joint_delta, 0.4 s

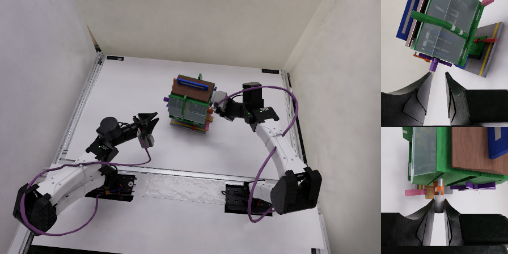R joints 15 73 61 -31 -40 -56, 305 -128 211, 35 77 -53, 92 -18 35, 14. L joints -27 40 16 20 31 60, 243 121 210, 55 -83 -6, -46 -25 -85, 24. Camera -161 -50 922, 47 3 -88, 10 -99 2

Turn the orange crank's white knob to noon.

R518471459515512520486 L500500500500500500499
